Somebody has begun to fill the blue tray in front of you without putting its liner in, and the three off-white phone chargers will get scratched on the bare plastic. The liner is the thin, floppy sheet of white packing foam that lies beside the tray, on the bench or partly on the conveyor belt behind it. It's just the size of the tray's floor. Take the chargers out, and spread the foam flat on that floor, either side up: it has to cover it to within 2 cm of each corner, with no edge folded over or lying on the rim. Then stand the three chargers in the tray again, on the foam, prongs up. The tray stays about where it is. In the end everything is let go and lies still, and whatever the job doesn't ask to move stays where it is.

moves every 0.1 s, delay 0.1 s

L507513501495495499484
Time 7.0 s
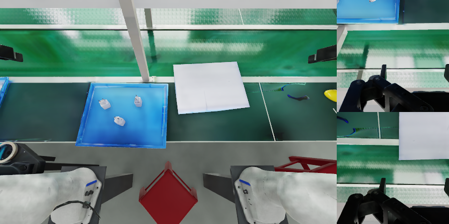C569 R606581321499588547400500498088e592537172 L388580321501587549400500501088e401538170

L515527503491490497484
L526546505487486496487
L533559508484483496500
L537567511484482496500
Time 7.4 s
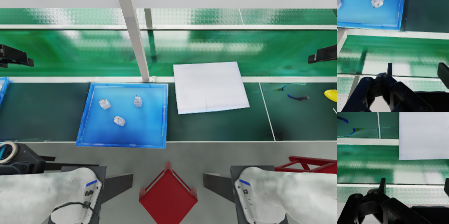C569 R606581321499588547400500498088e592537172 L392588321499591542400502493072e402534174

L538570513484481495500
L537571514485481495500
L537571515485481495500
L535572514485482495500
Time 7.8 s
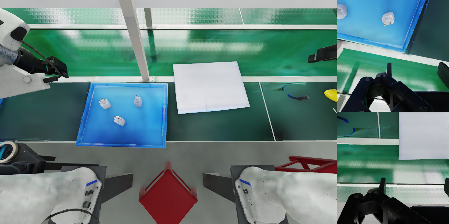C569 R606581321499588547400500498088e592537172 L403608322496596526403503475072e405523188

L533574514484482495500
L528575513484481494500
L524574514484481494500
L517566514488485495500
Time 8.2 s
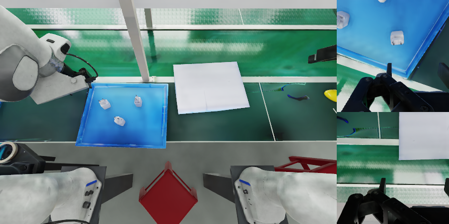C569 R606581321499588547400500498088e592537172 L412630323497599510409501459072e407514209

L512557514491488496500
L509537512495492497500
L507519511497495498500
L506505510500497499500
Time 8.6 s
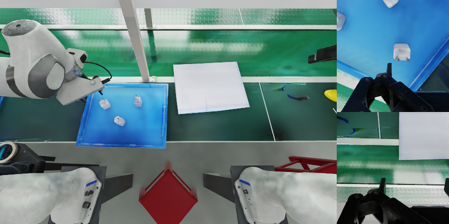C569 R606581321499588547400500498088e592537172 L414647324499600500414499449072e407510230

L505498509
L504496507
L503497506
L502497505
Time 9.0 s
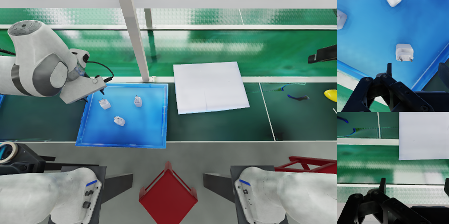C569 R606581321499588547400500498088e592537172 L415648325499600499414499448072e407510233

L501498503
hold
hold
hold
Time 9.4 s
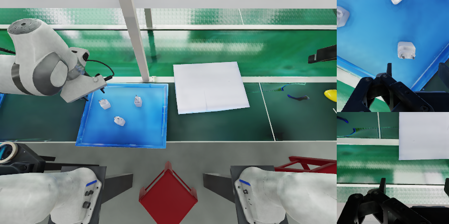C569 R606581321499588547400500498088e592537172 L415647326499600500415500448072e407510234

hold
L501514500500501500500
L501528501500502500500
L501546500499503500500
L500560498498503500500
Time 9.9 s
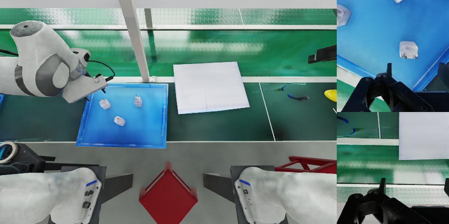C569 R606581321499588547400500498088e592537172 L416650327500600501415501448072e407510237

L498558497498503500500
L498552498498503500500
L499539499
L499528500
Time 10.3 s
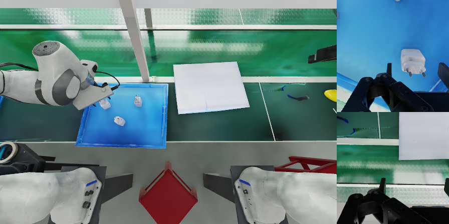C569 R606581321499588547400500498088e592537172 L416665327501600500414501449072e405512252

L499518501
L498512502
L496508502
L496505502
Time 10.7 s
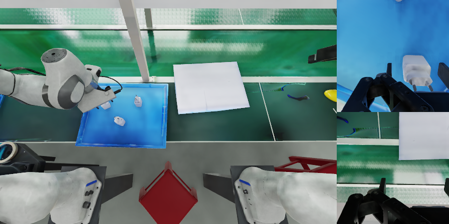C569 R606581321499588547400500498088e592537172 L417670326501600500414501450072e404514259

L496504501500501502460
L496504501500501502460
L496504501500501501460
L497504500500501501460
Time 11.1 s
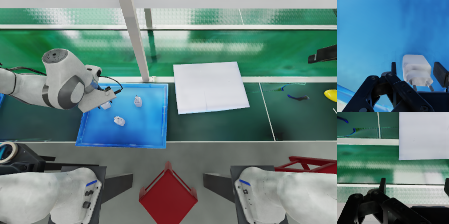C569 R606581321499588547400500498088e592537172 L416671327501600500414501449056e404514259

L498503500500501501460
L499502500500501501460
L501502499499501500461
L501502499499500500461
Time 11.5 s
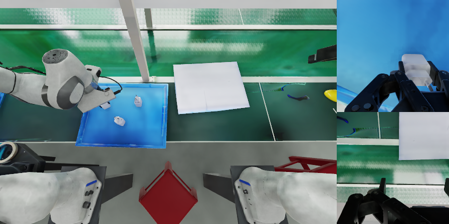C569 R606581321499588547400500498088e592537172 L416671327500600500413500450039e404514260

L501502499499500500461
L501502499
L500486499
L498469499
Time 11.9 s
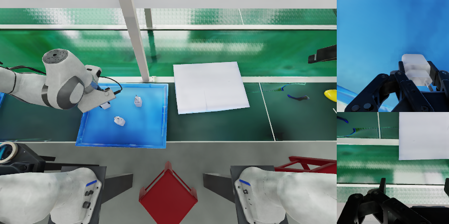C569 R606581321499588547400500498088e592537172 L416671327500600500413500450039e404514259

L481455498499505500490
L464444495500512500490
L442452491500517500490
L427465487500520500490
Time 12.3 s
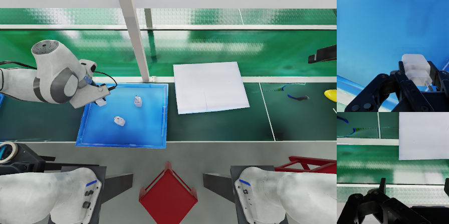C569 R606581321499588547400500498088e592537172 L410663329500600500411500455039e404512253

L420480482500521499490
L420490479499522499490
L425503480499523499490
L430512482499524499490
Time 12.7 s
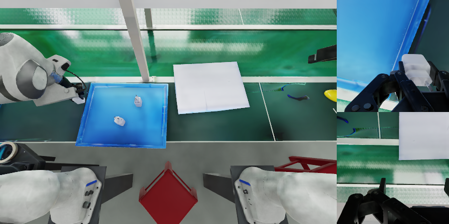C569 R606581321499588547400500498088e592537172 L386657327499600501404500473039e400511246

L451525486499525499490
L469535492499525500490
L487535497499518500490
L497530500499511500490
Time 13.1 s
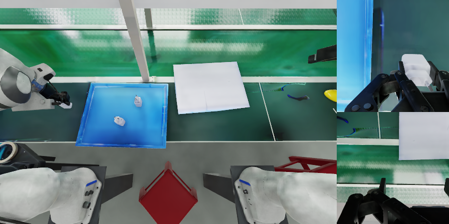C569 R606581321499588547400500498088e592537172 L370664323499600500400499495039e396512250

L500520502500506499490
L500512503500504499490
L501505504501503499490
L502500503
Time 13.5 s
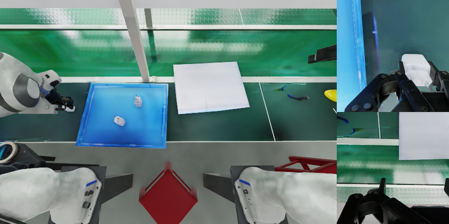C569 R606581321499588547400500498088e592537172 L369671322499600499400499501039e393514258

L502498503
L502498503
L502498502
L503498502
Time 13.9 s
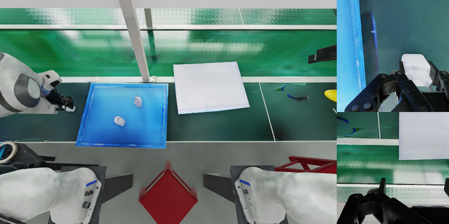C569 R606581321499588547400500498088e592537172 L369671323499600499400499502039e393515259

L503498501
L502498501
hold
L499498499
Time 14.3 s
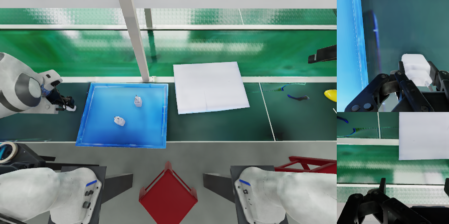C569 R606581321499588547400500498088e592537172 L370671323500600500400500503039e393515259

L499499499
hold
hold
hold
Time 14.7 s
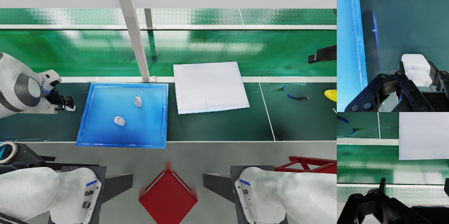C569 R606581321499588547400500498088e592537172 L369671323500600500400500503039e393515259

L500499499500500500530
L500500499500500500530
L500499499500500500530
L500498499500500500522
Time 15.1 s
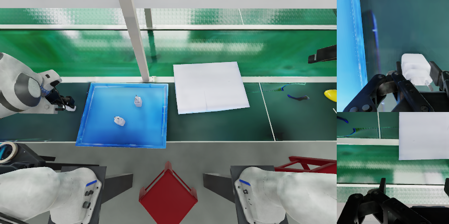C569 R606581321499588547400500498088e592537172 L369671323500600500400500503051e393515259

L500482499500500500514
L500465499499500500505
L504443497
L506425495
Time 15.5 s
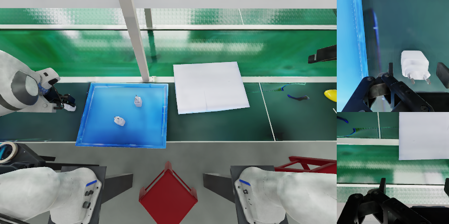C569 R606581321499588547400500498088e592537172 L370667324500600501400500503069e395513254

L527431488499501501500
L547443480500503501500
L568467472499506502500
L579486466499508502500
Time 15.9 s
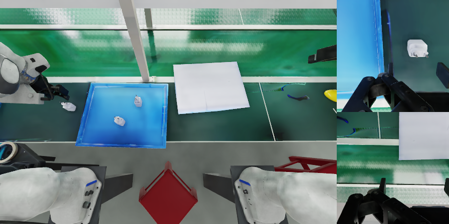C569 R606581321499588547400500498088e592537172 L377648324501600501400501506069e401510235

L583498464499509501500
L583502464499509500500
L581502465499509500500
L581501467499509501500
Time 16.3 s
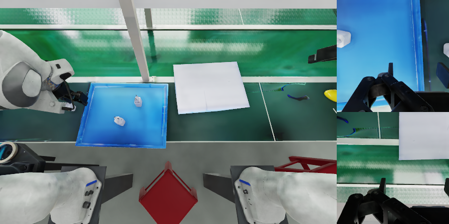C569 R606581321499588547400500498088e592537172 L402647316500600501402500518069e405510222

L580500468499509501500
L579500469499509501500
L568500473499508500500
L558500476499507500500
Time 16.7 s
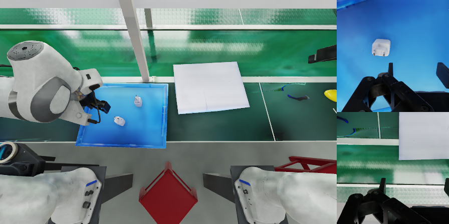C569 R606581321499588547400500498088e592537172 L426647308500600501405500530069e405511215

L535501483499503500500
L519500489
L508500494
L505499496
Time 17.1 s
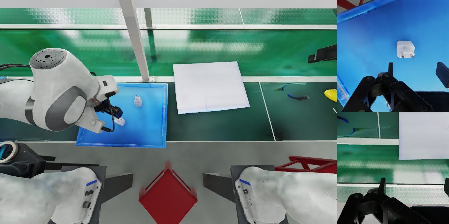C569 R606581321499588547400500498088e592537172 L436647304500600501407500535069e404512214

L504499496
L504499496
L504500497
L503499497
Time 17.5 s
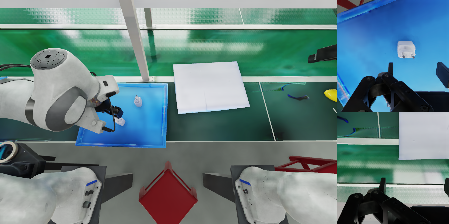C569 R606581321499588547400500498088e592537172 L437647304500600501406500534069e404512214

L501499498
hold
hold
hold
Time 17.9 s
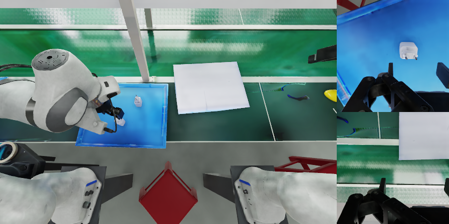C569 R606581321499588547400500498088e592537172 L438647303500600500406500534069e404512214

hold
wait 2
L499514502
L499529502
L499547503
